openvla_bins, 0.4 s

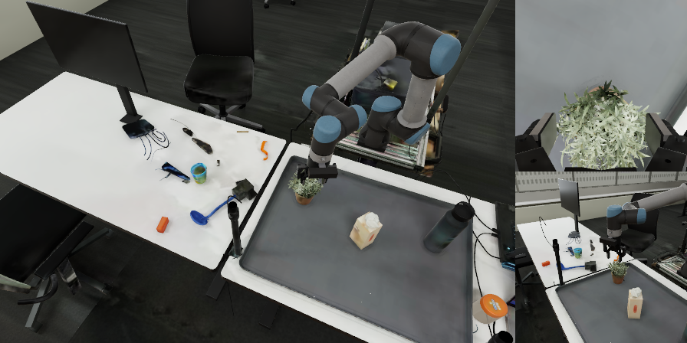R 206 35 1172, -1 58 81, -100 2 -2, 66. Camera 1138, 0 -64 -77

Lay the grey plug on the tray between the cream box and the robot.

58 98 169 120 127 127 181
